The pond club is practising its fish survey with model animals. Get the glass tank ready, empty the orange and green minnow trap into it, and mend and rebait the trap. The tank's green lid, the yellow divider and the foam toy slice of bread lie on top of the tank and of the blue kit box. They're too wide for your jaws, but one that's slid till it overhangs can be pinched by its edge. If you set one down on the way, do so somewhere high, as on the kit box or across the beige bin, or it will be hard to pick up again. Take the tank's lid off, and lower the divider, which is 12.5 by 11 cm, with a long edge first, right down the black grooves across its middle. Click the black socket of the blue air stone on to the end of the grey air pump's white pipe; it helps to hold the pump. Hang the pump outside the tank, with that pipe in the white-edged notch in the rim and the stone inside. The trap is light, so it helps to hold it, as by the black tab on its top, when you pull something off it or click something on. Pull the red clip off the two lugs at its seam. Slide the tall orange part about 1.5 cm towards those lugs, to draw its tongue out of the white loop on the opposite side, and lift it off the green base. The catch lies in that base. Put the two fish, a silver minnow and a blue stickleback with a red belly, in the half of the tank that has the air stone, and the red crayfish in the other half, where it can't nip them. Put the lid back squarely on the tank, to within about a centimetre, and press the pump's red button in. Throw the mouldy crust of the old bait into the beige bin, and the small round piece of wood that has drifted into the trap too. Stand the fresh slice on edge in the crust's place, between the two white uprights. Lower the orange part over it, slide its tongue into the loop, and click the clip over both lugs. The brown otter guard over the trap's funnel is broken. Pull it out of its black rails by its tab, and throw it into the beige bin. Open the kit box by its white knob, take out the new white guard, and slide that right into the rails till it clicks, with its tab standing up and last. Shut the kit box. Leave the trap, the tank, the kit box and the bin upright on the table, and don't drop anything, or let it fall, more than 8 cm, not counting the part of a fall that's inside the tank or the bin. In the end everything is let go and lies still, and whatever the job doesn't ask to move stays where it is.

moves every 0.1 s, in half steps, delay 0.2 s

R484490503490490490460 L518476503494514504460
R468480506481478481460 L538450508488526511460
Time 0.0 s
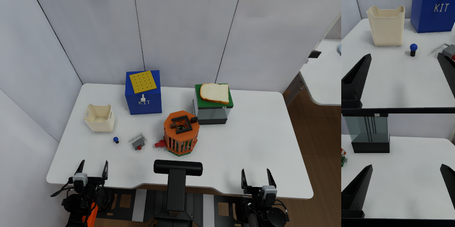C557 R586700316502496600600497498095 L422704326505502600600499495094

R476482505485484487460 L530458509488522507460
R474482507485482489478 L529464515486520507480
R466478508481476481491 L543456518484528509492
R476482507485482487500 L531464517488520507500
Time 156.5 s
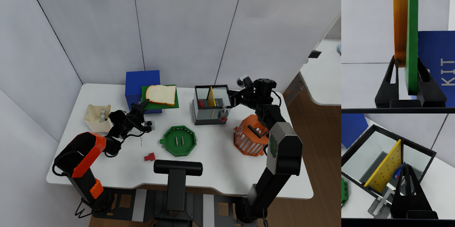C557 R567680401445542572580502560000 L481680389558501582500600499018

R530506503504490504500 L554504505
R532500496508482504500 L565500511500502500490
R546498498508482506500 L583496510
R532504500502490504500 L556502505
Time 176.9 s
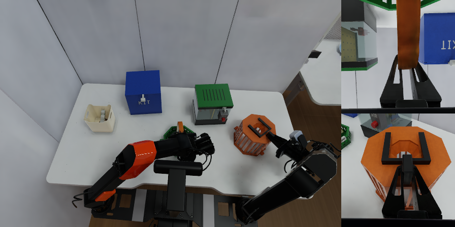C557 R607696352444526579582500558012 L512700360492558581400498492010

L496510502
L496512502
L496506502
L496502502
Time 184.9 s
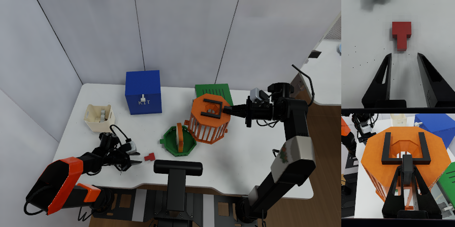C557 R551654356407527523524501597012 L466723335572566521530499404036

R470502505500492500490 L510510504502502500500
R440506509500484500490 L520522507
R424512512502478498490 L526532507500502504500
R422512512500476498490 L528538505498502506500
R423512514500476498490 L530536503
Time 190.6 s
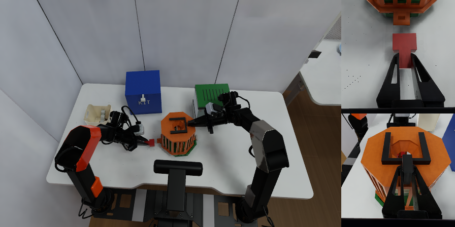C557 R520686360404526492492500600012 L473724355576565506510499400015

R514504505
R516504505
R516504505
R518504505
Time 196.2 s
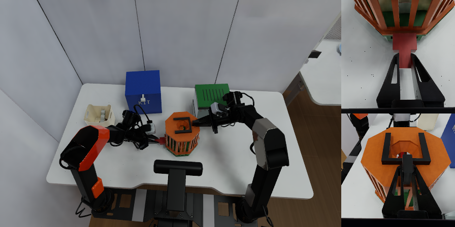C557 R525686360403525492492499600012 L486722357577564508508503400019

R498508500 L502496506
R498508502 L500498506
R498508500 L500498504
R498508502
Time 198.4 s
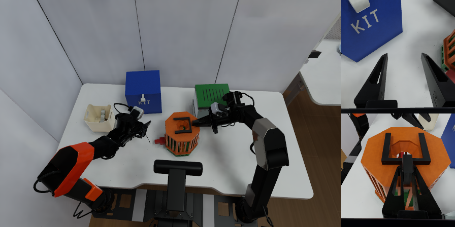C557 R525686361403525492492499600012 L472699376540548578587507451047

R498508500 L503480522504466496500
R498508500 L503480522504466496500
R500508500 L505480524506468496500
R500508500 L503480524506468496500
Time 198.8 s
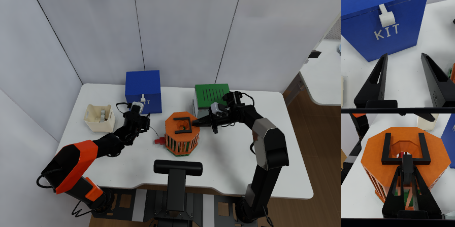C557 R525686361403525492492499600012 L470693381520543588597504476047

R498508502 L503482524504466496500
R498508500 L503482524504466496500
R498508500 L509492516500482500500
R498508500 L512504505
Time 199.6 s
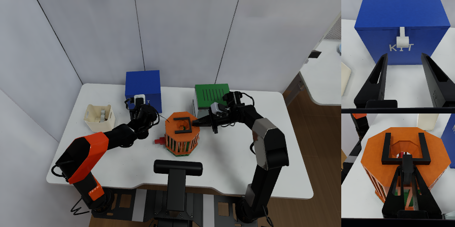C557 R525686361403525492492499600012 L469687387493538592600500507047

R498508500
R498508500
R498508500
R498508500 L497508516
R498508500 L493512530502500500500
R500508500 L492516536
R500508500 L491514524
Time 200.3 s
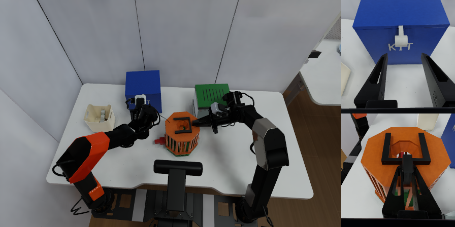C557 R525686361403525492492499600012 L469687388493538592600501507047

R498508500 L493512520
R498508500 L495508520
R498508500 L495506520
R498508500 L497506518
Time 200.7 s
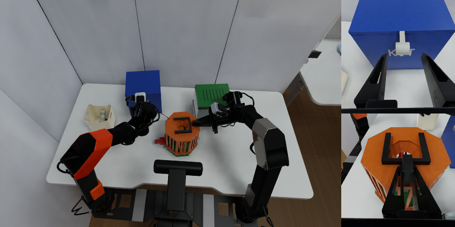C557 R525686361403525492492499600012 L468690393493538592600501507047

R498508500 L497504518
R500508500 L497504518
R500508500 L497504518502500498500
R498508500 L497502512502500500460
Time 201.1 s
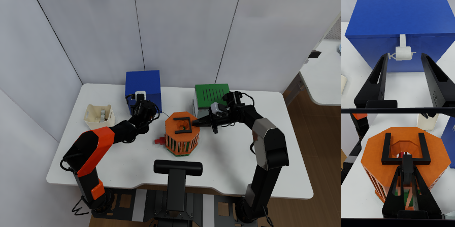C557 R525686361403525492492499600012 L468691395493538592600501507047

R498508500 L496502506500500500460
R498508500 L498500504500500500467
R498508500 L500500502500502500481
R498508500 L500502502500502500481
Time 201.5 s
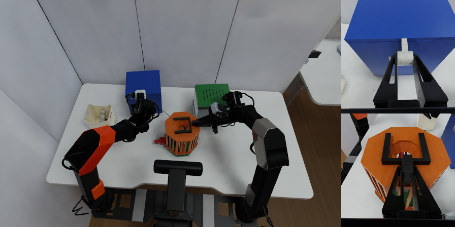C557 R525686361403525492492499600012 L468691397493537593600501508020

R500508500 L500502502500502500481
R500508500
R498508500
R498508500
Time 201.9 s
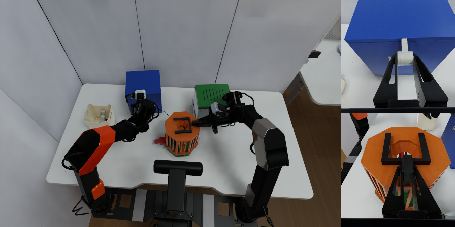C557 R525686361403525492492499600012 L468691397493537593600501507020

R498508500
R498508500
R498508500
R500508500
R500508500
R498508500 L500458502508500500490
R498508500 L498414504516498501490
R498508500 L497388518524498503490
R498508500 L493372530532496498490
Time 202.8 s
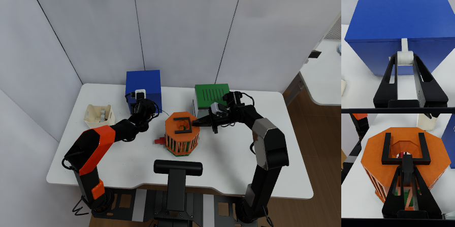C557 R525686361403525492492499600012 L468689398493537593600502506020

R498508500 L492382542532496496490
R500508500 L492392548528498499490
R500508500 L493406560526498499490
R498508502 L493420570526498501490
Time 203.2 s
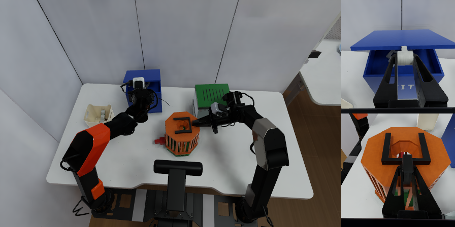C557 R525686361403525492492499600012 L467665405493516598600501507020

R498508500 L494432580526498501490
R498508500 L494442586524498501490
R498508500 L496456584522498501490
R498508500 L496470580520498501490
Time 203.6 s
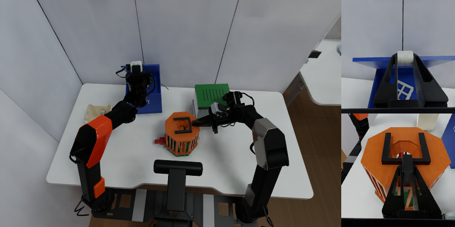C557 R525686361403525492492499600012 L466650419493500600600501507020

R500508500 L495480568516498499490
R500508500 L495490564514498499490
R498508500 L497494560512498499490
R498508500 L499498552510500500490
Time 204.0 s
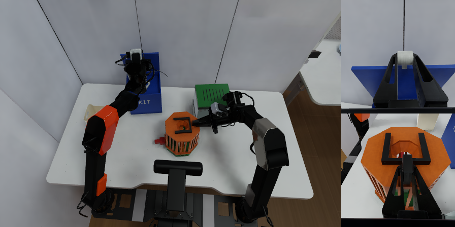C557 R525686361403525492492499600012 L465644431493489599600501507020

R498508500 L498502542508500500490
R498508500 L498502534508498500490
R498508500 L499504528506498500490
R500508500 L499506524
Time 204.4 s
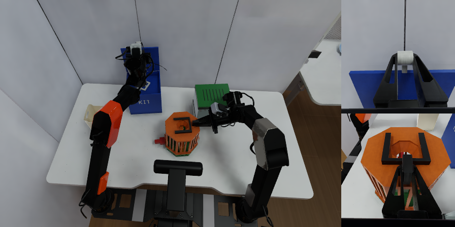C557 R525686361403525492492499600012 L465643441493481598600501507020

R500508500 L499506520502498500490
R498508502 L499504518504498500490
R498508500 L499504514
R498508500 L501506512
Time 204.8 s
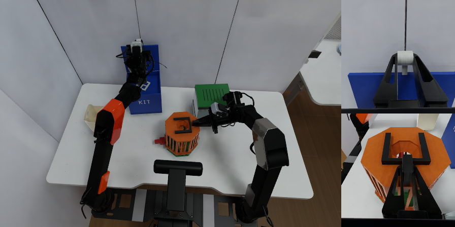C557 R525686361403525492492499600012 L464643444493478597600501508020

R498508500 L501508512
R498508500 L500506508
R498508500 L500504504
R500508500 L500504502500500500527
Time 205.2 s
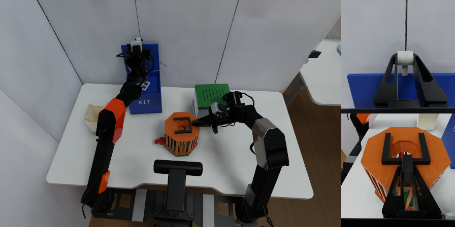C557 R525686361403525492492499600012 L464643447493476597600501508020

R500508500 L498504500500500500527
R498508500 L498504500498498500521
R498508500
R498508500
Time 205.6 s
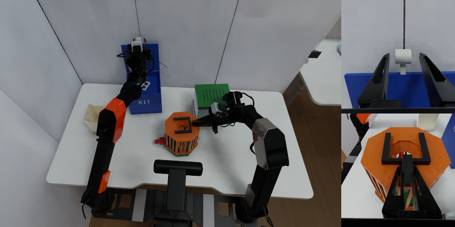C557 R525686361403525492492499600012 L465643447494476597600501506045

R498508500
R498508500
R500508500
R500508500
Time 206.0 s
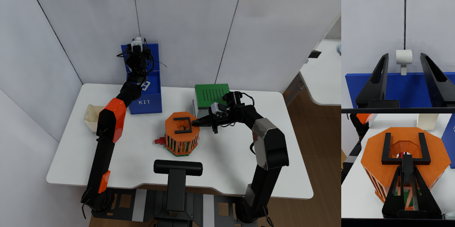C557 R525686361403525492492499600012 L465643447493476597600501507045

R498508502
R498508500
R498508500
R498508500
R498508500
R500508500
R500508500
R498508500
R498508500 L501508472498502498500
R498508500 L503516442
R498508500 L504512422496504498500
R498508500 L505488438500506496500
R500508500 L496496454488510499500
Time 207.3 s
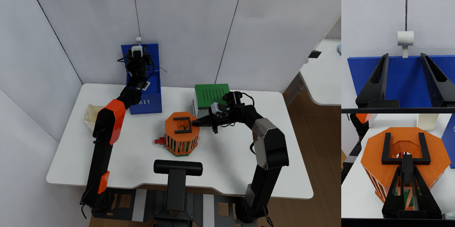C557 R525686361403525492492499600012 L465649442493481598600502507045

R500508500 L490518462474516503500
R498508500 L488532463468518508500
R498508500 L482526461468516506500
R498508500 L482522463470516503485
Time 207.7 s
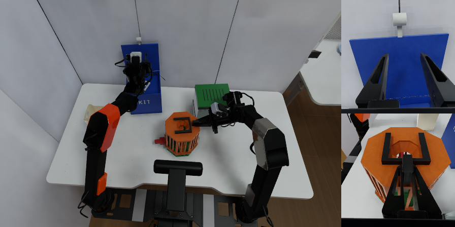C557 R525686361403525492492499600012 L466654434502494600600504498045

R498508500 L484518463470516503485
R498508500 L484522465470516505492
R500508500 L484526465468516506500
R500508500 L484528467468516506500
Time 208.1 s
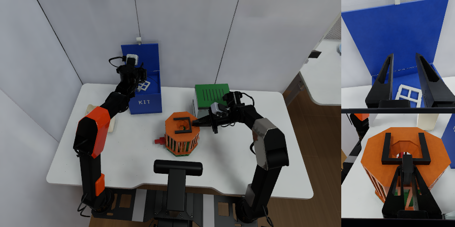C557 R525686361403525492492499600012 L464662427514518597599506485031

R498508500 L486528469468516506500
R498508500 L487534471468516506500
R498508500 L487538473468516506500
R498508500 L487540473466514506500
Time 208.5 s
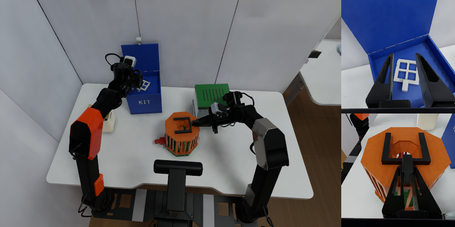C557 R525686361403525492492499600012 L462670421524541588596506471031

R498508500 L489538475468514506500
R500508500 L493528486480510505500
R500508500 L494528496488504503500
R498508502 L498530498492504500500
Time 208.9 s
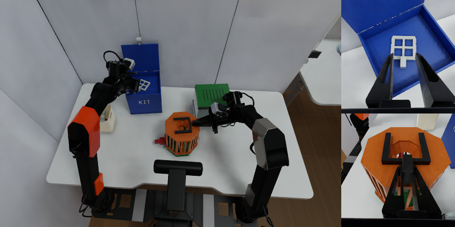C557 R525686361403525492492499600012 L460677414530561574592503460031

R498508500 L498532496492504500500
R498508500 L496528496492502500500
R498508500 L498522498
R498508500 L498518498496502500500
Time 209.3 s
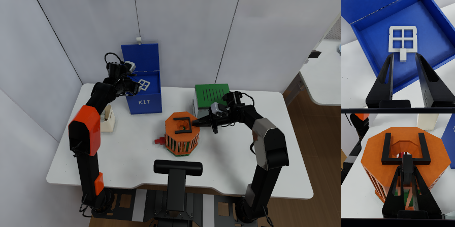C557 R525686361403525492492499600012 L460682413531565570591501458031

R500508500 L498518496
R500508500 L498514498496502500500
R498508502 L498514496
R498508500 L500506500
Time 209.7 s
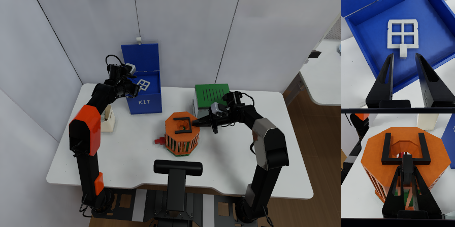C557 R525686361403525492492499600012 L459685412531567568590501457031

R498508500
R498508500
R498508500
R498508500
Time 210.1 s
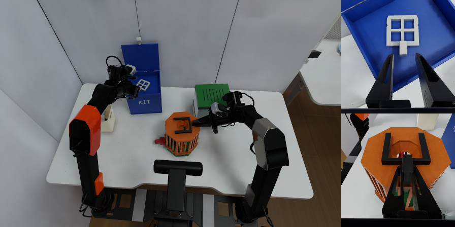C557 R525686361403525492492499600012 L459687412531567567590501457031

R498508500
R500508500
R500508500
R498508502 L504512510498502500500
R498508500 L511522517
R498508500 L511528521
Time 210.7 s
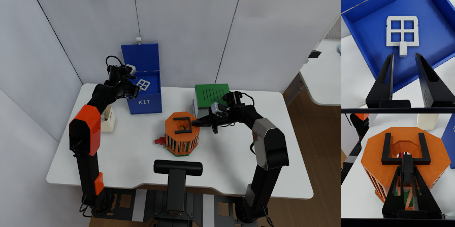C557 R525686361403525492492499600012 L459687412532567567590500457031

R498508500 L509522514
R498508500 L506518510
R500508500 L506516510
R500508500 L506518508
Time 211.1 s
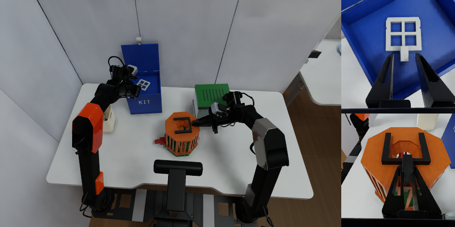C557 R525686361403525492492499600012 L460690416532568566590500456031

R498508500 L504522508
R498508500 L504520506
R498508500 L506518508496500500500
R498508500 L506516506
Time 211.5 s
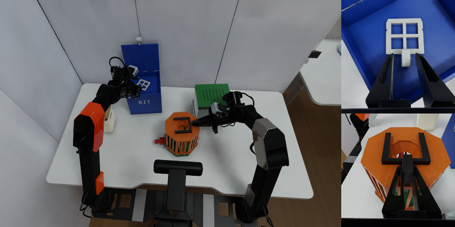C557 R525686361403525492492499600012 L461693417532567567590500456031

R498508500 L504512504498500502469
R500508500 L504506500500500502469
R500508500 L504502500500500500484
R498508500 L506502498498500500489
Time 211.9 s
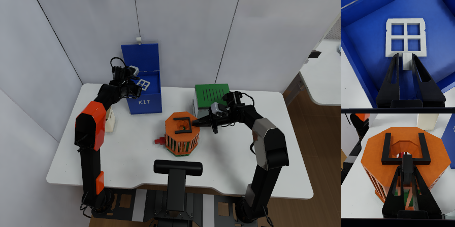C557 R525686361403525492492499600012 L461694418532568566590500456012

R498508500 L504504498498500500489
R498508500 L504502500500500500489
R498508500
R498508500
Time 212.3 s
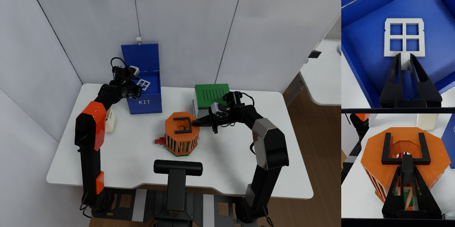C557 R525686361403525492492499600012 L461694418532568566590500456011

R500508500
R500508500
R498508502
R498508500
R498508500
R498508500
R498508500 L505460488500506500490
R500508500 L509420476500512500490
R500508500 L518426457504524498490
R498508500 L525450443508532498490
R498508500 L516480449502522498490
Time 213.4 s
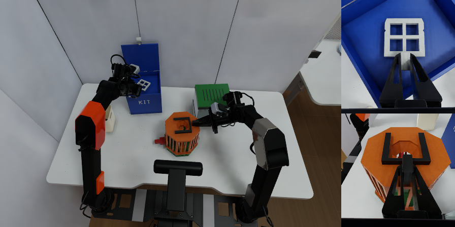C557 R525686361403525492492499600012 L463688415535570562587499451011

R498508500 L517482445502522498490
R498508500 L521482433504530498490
R498508500 L515482445504522498490
R500508500 L513480445504520498490
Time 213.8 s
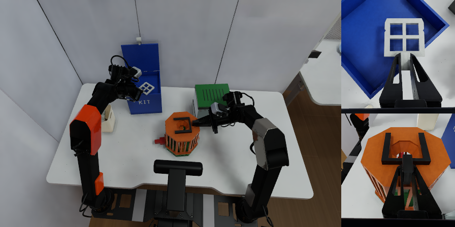C557 R525686361403525492492499600012 L467686404546570554577499436011

R500508500 L521482435504528498490
R498508502 L517484445502524498490
R498508500 L517482445504524498490
R498508500 L519486435504530498490
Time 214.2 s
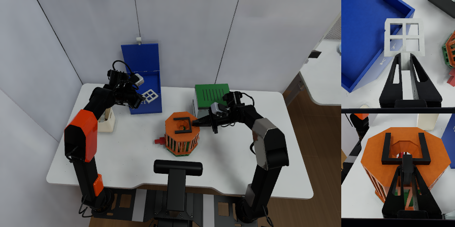C557 R525686361403525492492499600012 L471685394555569546565499424011

R498508500 L515488445502522498490
R498508500 L515484445502522498490
R498508500 L521486433504530498490
R498508500 L517488447502522498490
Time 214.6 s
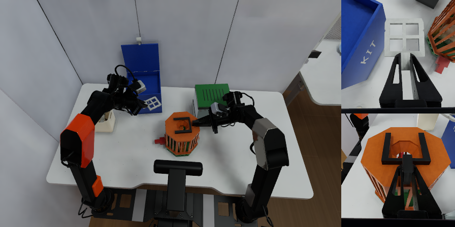C557 R525686361403525492492499600012 L474685384563569536551499414011

R500508500 L517486445502522498490
R500508500 L521486435502530498490
R498508502 L515488447502524498490
R498508500 L514488453502520496490
